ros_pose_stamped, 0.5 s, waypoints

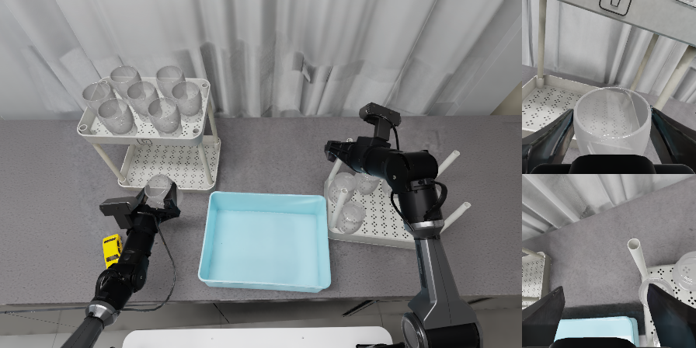R 412 -208 263, 65 19 -74, -12 -93 -35, 81. L 384 242 162, 98 -12 -16, -7 -95 30, 70. Camera 1 -8 852, 52 -1 -85, -2 -100 0
right_pose: {position: {x: 0.4117, y: -0.2078, z: 0.2627}, orientation: {x: -0.924, y: 0.120, z: -0.331, w: 0.147}}
right_gripper: {position: 0.0809}
left_pose: {position: {x: 0.3842, y: 0.2417, z: 0.1618}, orientation: {x: 0.757, y: 0.068, z: 0.634, w: 0.138}}
left_gripper: {position: 0.0702}

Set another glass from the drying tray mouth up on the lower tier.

right_pose: {position: {x: 0.4198, y: -0.2422, z: 0.1744}, orientation: {x: -0.966, y: -0.011, z: -0.257, w: 0.006}}
right_gripper: {position: 0.0814}
left_pose: {position: {x: 0.4053, y: 0.2952, z: 0.1184}, orientation: {x: 0.781, y: 0.003, z: 0.624, w: -0.001}}
left_gripper: {position: 0.0599}
